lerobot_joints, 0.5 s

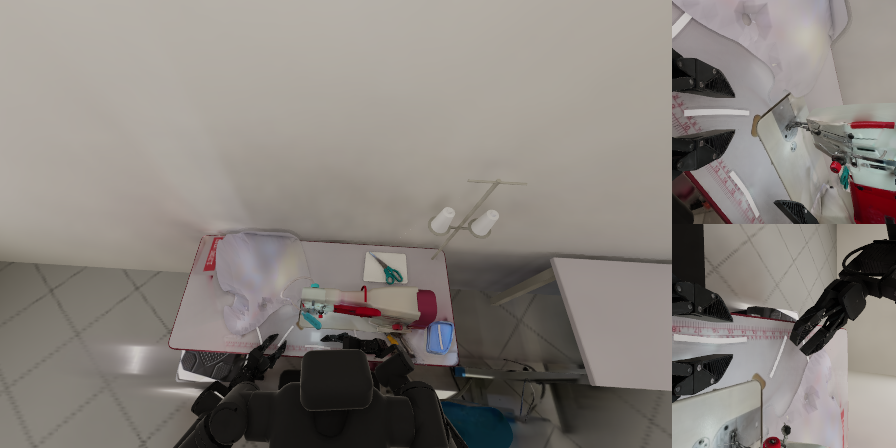R joints 24 -26 23 -125 18 16 60, 203 39 55, 0 84 -54, 100 0 0, 39. L joints 68 41 6 -128 18 -2 -6, 212 220 52, 72 -44 -54, -52 -85 0, 40. Camera 79 4 1325, 48 1 -88, 5 -100 2
{"right_j1.pos": 23.6, "right_j2.pos": -25.6, "right_j3.pos": 23.2, "right_j4.pos": -124.7, "right_j5.pos": 17.5, "right_j6.pos": 15.5, "right_j7.pos": 60.1, "right_grip.pos": 36, "left_j1.pos": 67.6, "left_j2.pos": 41.3, "left_j3.pos": 6.2, "left_j4.pos": -128.3, "left_j5.pos": 17.6, "left_j6.pos": -2.4, "left_j7.pos": -5.5, "left_grip.pos": 37}

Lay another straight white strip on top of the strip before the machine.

{"right_j1.pos": 27.5, "right_j2.pos": -24.7, "right_j3.pos": 22.9, "right_j4.pos": -125.4, "right_j5.pos": 16.5, "right_j6.pos": 14.4, "right_j7.pos": 52.7, "right_grip.pos": 37, "left_j1.pos": 67.6, "left_j2.pos": 41.3, "left_j3.pos": 6.2, "left_j4.pos": -128.3, "left_j5.pos": 17.6, "left_j6.pos": -2.4, "left_j7.pos": -5.5, "left_grip.pos": 37}
